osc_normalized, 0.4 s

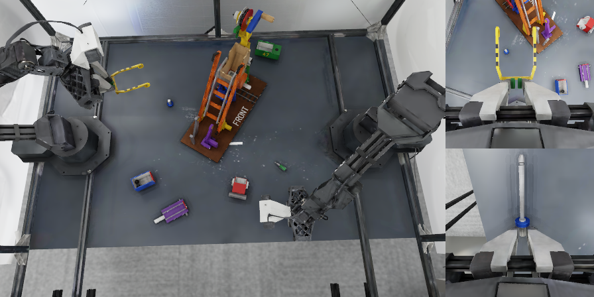R -243 -221 29, -2 2 -100, 100 1 -2, 9. L 68 277 299, 17 -47 -86, -94 -33 0, 18. Camera -319 -13 968, 30 1 -95, -2 -100 -1

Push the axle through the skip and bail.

[-0.002, 0.001, -0.027, 0.015, 0.006, 0.001, 1.00, 0.000, 0.000, 0.000, 0.000, 0.000, 0.000, 1.00]
